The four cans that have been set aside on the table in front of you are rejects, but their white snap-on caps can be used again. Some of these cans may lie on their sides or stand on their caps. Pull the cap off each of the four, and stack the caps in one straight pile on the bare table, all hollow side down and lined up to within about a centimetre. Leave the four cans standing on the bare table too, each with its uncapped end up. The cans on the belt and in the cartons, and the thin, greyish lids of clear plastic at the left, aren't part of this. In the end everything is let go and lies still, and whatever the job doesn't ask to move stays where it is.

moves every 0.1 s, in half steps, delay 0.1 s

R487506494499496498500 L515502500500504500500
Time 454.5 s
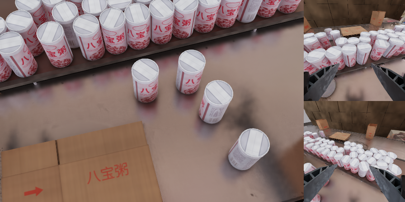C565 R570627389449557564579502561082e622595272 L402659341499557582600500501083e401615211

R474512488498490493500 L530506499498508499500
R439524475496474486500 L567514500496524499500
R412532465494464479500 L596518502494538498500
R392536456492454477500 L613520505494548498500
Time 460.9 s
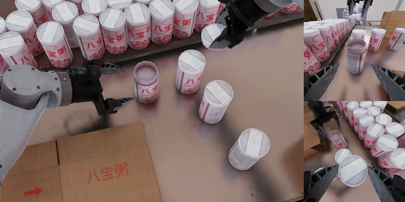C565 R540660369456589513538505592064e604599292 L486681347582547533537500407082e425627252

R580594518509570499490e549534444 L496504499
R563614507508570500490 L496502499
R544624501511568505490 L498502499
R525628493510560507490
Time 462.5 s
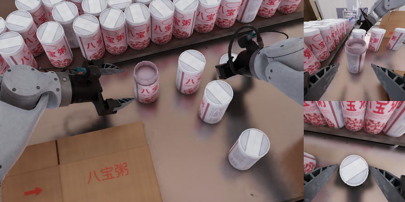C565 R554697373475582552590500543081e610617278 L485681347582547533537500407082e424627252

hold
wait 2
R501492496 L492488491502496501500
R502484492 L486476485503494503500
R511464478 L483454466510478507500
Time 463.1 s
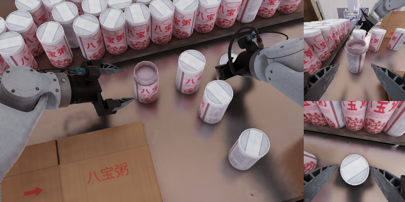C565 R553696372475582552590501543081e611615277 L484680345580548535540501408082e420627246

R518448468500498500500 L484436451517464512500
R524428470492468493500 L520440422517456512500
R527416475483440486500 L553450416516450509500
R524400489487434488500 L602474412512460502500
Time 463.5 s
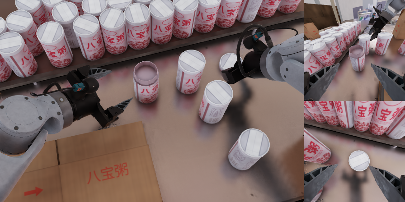C565 R555685364467586539578502563081e616608276 L484668336558548566568517429082e412629228

R514400490490432493500 L624492423508468494500
R498404480492430500500 L643514437500484485500
R487404473493426502500 L650526446493496481500
R478412464496424507500 L636534466489504480500
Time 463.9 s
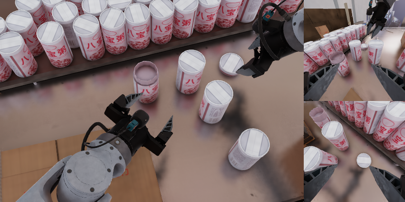C565 R556668358456589511537507593081e615599281 L508670325548543576580514441082e421639221

R466420460498426512500 L627536476488510478500
R463434451502428515500 L587530489490508484500
R458440445503430518500 L559520493493506489500
R460452440505436518500 L528508498497504495500
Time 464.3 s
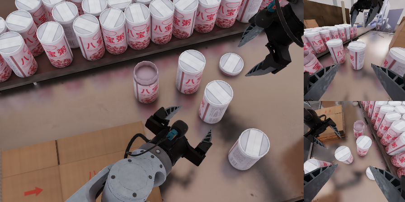C565 R548654347448584484483508598081e612596285 L526676322556543571578501437082e431646223

R462462440506442521500 L513502498
R471474451506460514500e501482502 L504498499
R480484469506478508500e507478498 L504498499
R496490486506490502500 L504498499
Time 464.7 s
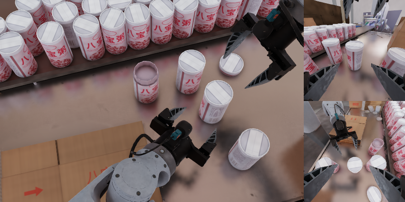C565 R542650337446579471454502589081e611595287 L527676322557543570577500437082e432647224

R501492498 L504498499
hold
hold
hold
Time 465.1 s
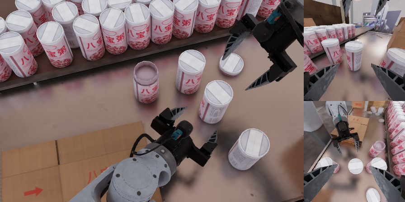C565 R542649336446579471453500588081e612594286 L528676322558542570577500436082e433647225

hold
L505506506
L509512511
L518524529
L527532542
L535534550
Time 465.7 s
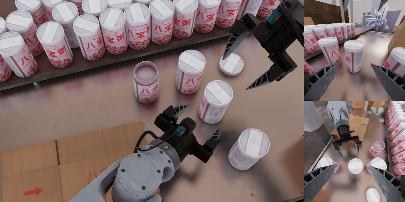C565 R542649336446579471453500588081e612593286 L531680326558542570577500436082e437648228

L539534552
L538530547
L533526542
L523516528
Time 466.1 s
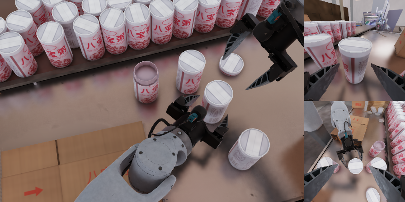C565 R542649336446579471453500588081e612593286 L538687336558542570577500436082e444649235

L514508517
L506504508500500500460
L501502502500500500460
L499500502500500500460
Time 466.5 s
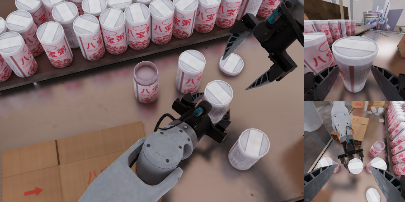C565 R542649336446579471453500588081e612593286 L540688338558542570577500436063e448649238

L500500500500500500460
L500500500500500500460
L500500500500498500460
hold
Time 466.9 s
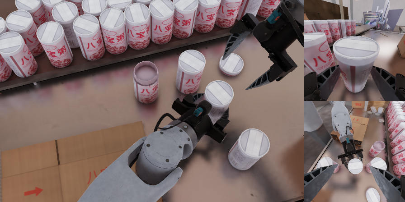C565 R542649336446579471453500588081e612593286 L540688338558542570577500436063e448649238

hold
hold
hold
L501492498
L501484498
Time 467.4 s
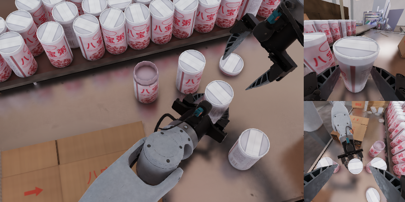C565 R542649336446579471453500588081e612593286 L540688338557543570577500437063e447649238

L501462498498510499490
L500440500498518499490
L487440502502532501490
L480454496506542500490
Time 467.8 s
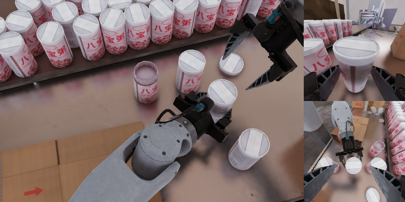C565 R542649336446579471453500588081e612593286 L542680335567544559567497426063e443646241

L473478500506530500490
L477490501506518500490
L490496499504510499490
L494496505
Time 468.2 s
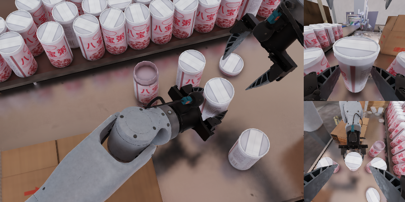C565 R542649336446579471453500588081e612593286 L538678333576543549554500416063e437641245

L499494504
L499494504
L499494504
L499494504
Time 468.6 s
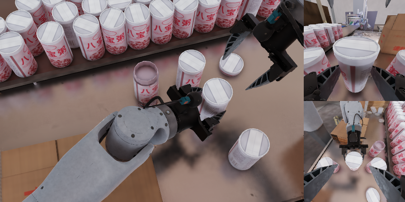C565 R542649336446579471453500588081e612593286 L538678334576543549554500416063e436641245

L499494502
L499496502
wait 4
R495510496 L500500500
R489518495 L501500498
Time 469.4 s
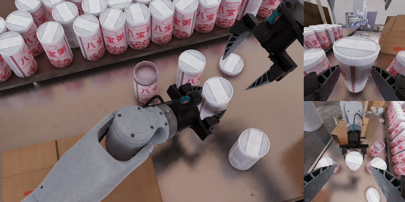C565 R542649336446579472453499588081e612594286 L538678334576542549554500416063e436641245

R477538485
R467552479
R464556474
R467552477e493502508
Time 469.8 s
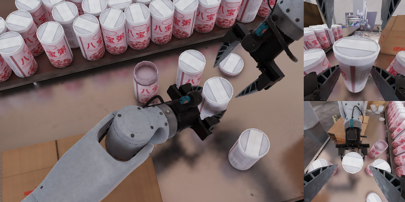C565 R537657334446580472453499588081e611595287 L538678334576542549554500416063e436641245

R476536482e494496506
R486518490
R490504497500500500460
R495502496500500500460
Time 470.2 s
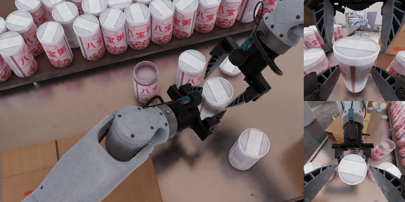C565 R534662332446580472453500588069e610595287 L538678334576542549554500416063e436641245

R497502497500500500460
R498502499500500500460
R498494499500500500460
R498486499500500500460
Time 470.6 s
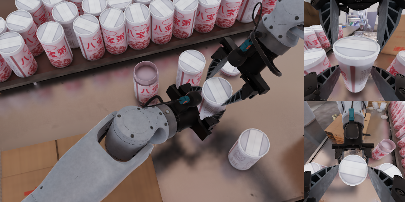C565 R533662332447580472453500588064e611595287 L537678334576542549554501416063e436641245

R498470499
R498456499
R496456501e504476501 L496506499
R495466503e501476502 L496508499
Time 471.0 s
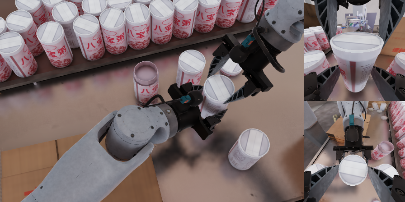C565 R533656331447579471453500588064e611594287 L538677334577541549554500416061e436641245

R501482504 L498504499499500502460
R499490504 L498504499500500500460
R501496502 L498502499500500500460
hold
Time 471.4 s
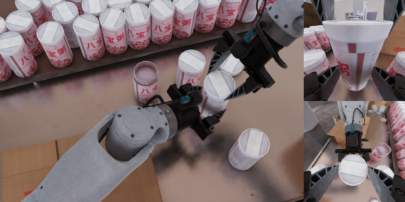C565 R533655331447580471453500588064e611591287 L538677334576542549554501416061e436641245

R499496502
R499496502
R499496502
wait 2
R499498502500496500490
R500498500500492500490
R499498502500484500490
R499498502500478500490
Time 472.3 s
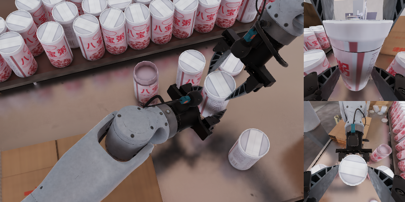C565 R534654331448580468448500585064e610591289 L538677334577542549554501416061e436641245

R498496501500478500490
R498492501500480500490
R498484501500486500490e485478516
R498478501500490500490e490472512
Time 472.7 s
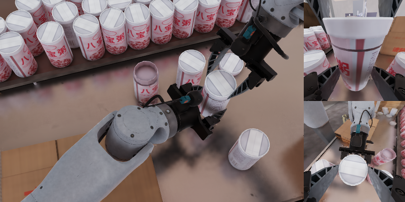C565 R533652331452579462437500578064e606591292 L537679334576543549554500416061e436641245

R502484501 L506492500
R501492498 L508486500
R501500496 L508488502
R502504494 L506492502
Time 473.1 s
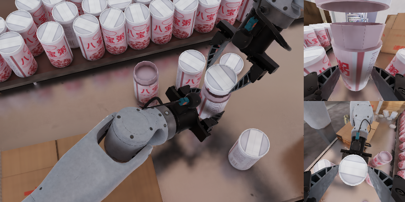C565 R533649332453580462436499577064e606588293 L537679333576543549554500416061e436641245

R502506494 L501494502
R502506494 L499496502
R502506494
R502506494
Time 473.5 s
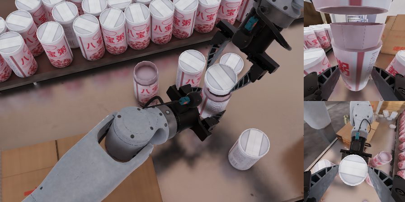C565 R533649332453580462436499577064e605588293 L538678333576542549554501416061e436641245

R501506496
R501504498
hold
hold
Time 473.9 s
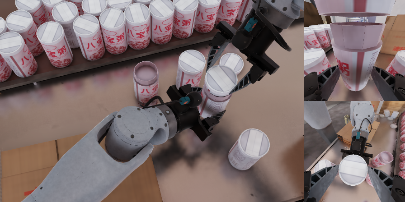C565 R533649331454580461435500576064e606587293 L538678333576542549554500416061e436641245

hold
R500492500
R500482500 L501498498
R508472509504516499490 L487494494
R514466517511532499490 L472490489
R547496539509552499490e554484447 L437480479501498504490
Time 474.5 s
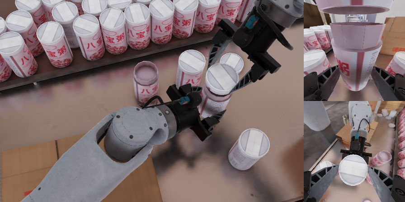C565 R534646332451581468444499583064e609587290 L536676333576542549554501416061e432640243

R569528555505564497490e552492445 L413468469502496507490
R590558563501562496490 L388458470506496508490
R590568561498554499490 L380450474508496507490
R591576564498550501490 L369466485504496507490
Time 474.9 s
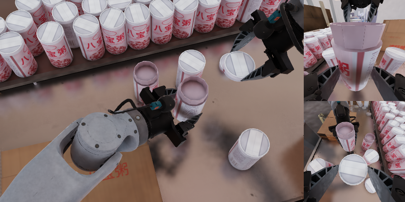C565 R548654345443582492481497598064e616586282 L516667327573543553556506417061e419634235

R591578565498546501490 L366476494502498507490
R589580565497540503490 L362494521501500504490
R589584565494536505490 L363506538499502502490
R578582559495528503490 L372532561496504499490
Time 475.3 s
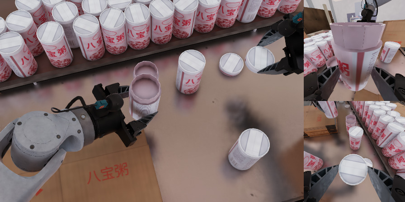C565 R566669358440580507511499599064e615591282 L491664329574544551553507416061e410626230

R571578555498522501490 L385548576494504498490
R547556539498512501490 L412572584493506496490
R531540522 L432586584494508494490
R509518511 L458600562493506496490
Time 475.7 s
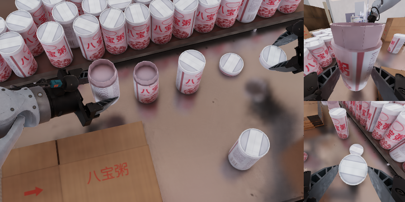C565 R576680367440579512520501598064e609596288 L472677344579542545548503412061e415626240

R503506505 L476602545495502496490
L494578519
L498552506
L500526500
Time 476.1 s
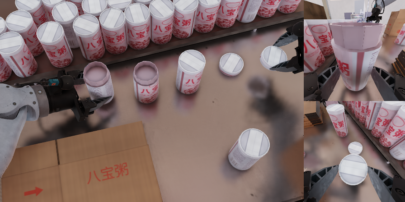C565 R577681367440579512520501598064e607598290 L469691349580541543547501412061e427628253

L501518498
L501508498498500501522
L501506498498500501522
L499504498498500501519
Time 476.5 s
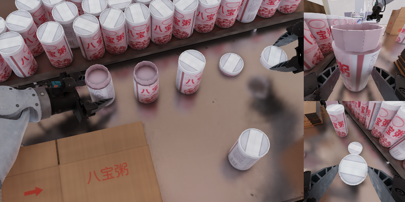C565 R577681367440579512520501598064e607598290 L470692350580541543547501412078e429629254

L495510496
L495510496
L495510494
L499508496
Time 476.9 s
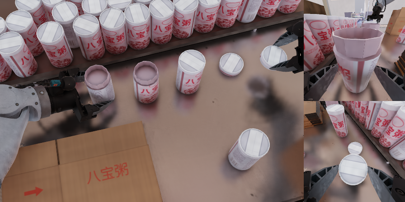C565 R577681367440579512520501598064e607598290 L470693350580542543547501412082e429628255

L499506496
L499504498
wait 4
R487502502 L495496496
R475504505 L488490492
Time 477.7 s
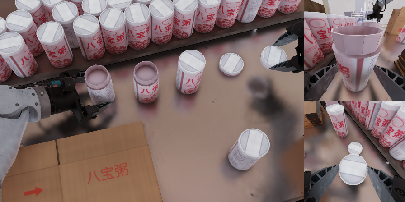C565 R576681367440579512520501598064e607598290 L470693349580542543547500412082e428628254

R446508511 L471482485
R426512515 L458478481
R411514517 L452476479
R409516518 L452476479
